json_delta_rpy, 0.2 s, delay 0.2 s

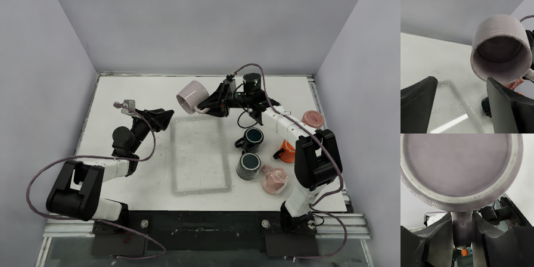R 351 6 267, 19 96 -21, -11 -20 -97, 15. L 361 147 229, 84 -50 18, -50 -63 59, 61. Camera -175 8 962, 51 1 -86, 0 -100 -1

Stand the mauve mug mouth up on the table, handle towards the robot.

{"right": {"position": {"x": 0.3, "y": 0.4, "z": -1.0}, "rotation": {"roll": -0.2, "pitch": 0.1, "yaw": -0.1}, "grip": 0.00}, "left": {"position": {"x": 6.7, "y": -8.5, "z": 2.2}, "rotation": {"roll": 0.0, "pitch": -0.7, "yaw": -0.3}}}
